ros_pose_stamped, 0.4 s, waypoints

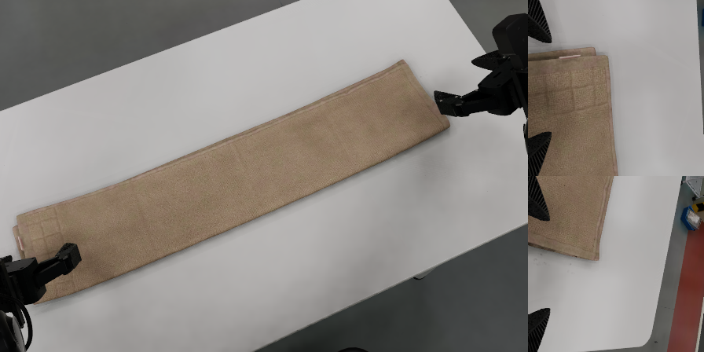R 477 -542 59, 68 14 -72, 25 -97 5, 95. L 501 235 12, 55 -21 -81, -24 -97 8, 95. Camera 124 -4 953, 33 -16 -93, -43 -90 0
right_pose: {position: {x: 0.4773, y: -0.5418, z: 0.0594}, orientation: {x: -0.918, y: -0.125, z: -0.377, w: 0.025}}
right_gripper: {position: 0.0946}
left_pose: {position: {x: 0.5014, y: 0.2347, z: 0.0119}, orientation: {x: 0.946, y: -0.102, z: 0.297, w: 0.077}}
left_gripper: {position: 0.0946}

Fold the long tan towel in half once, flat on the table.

right_pose: {position: {x: 0.4837, y: -0.5156, z: 0.0622}, orientation: {x: -0.916, y: -0.256, z: -0.309, w: -0.008}}
right_gripper: {position: 0.0787}
left_pose: {position: {x: 0.5050, y: 0.2320, z: 0.0329}, orientation: {x: 0.936, y: -0.238, z: 0.255, w: 0.054}}
left_gripper: {position: 0.0789}
